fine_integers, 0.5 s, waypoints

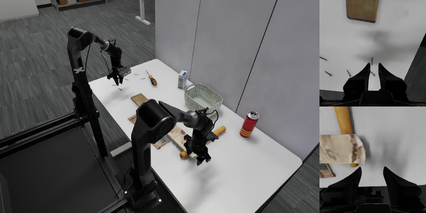R 259 -307 72, -1 1 -100, -1 -100 -1, 56. L 248 393 64, -1 0 -100, -99 -15 1, 21. Camera -171 -643 840, 43 61 -67, 82 -58 1
25907,-30654,7241,-31364,179,111,5602,24802,39261,6419,23777,-20427,-28,2051

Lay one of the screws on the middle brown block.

25918,-30662,7254,-31368,172,82,5555,25291,40840,5788,23829,-20456,-13,2114
